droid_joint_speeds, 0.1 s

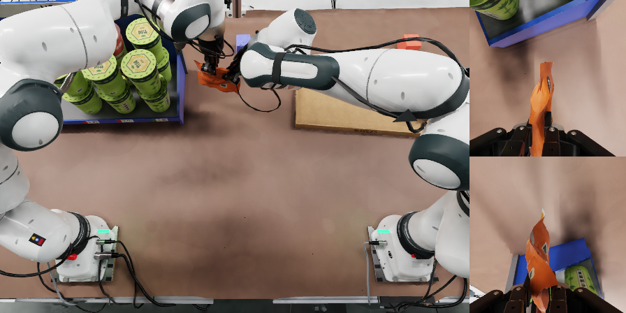R joints 60 23 -14 -106 47 155 120, 497 48 227, 18 54 -82, -94 33 1, 25. L joints -27 26 -18 -91 9 115 -117, 514 91 224, 0 1 -100, 95 -32 -1, 15. Camera -91 13 1034, 35 1 -94, 0 -100 -1

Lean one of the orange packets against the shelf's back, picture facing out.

[0.02, -0.06, -0.03, -0.04, -0.03, -0.02, 0.03, 0.45, 0.02, -0.01, 0.00, -0.02, 0.00, 0.01, 0.02, 1.00]
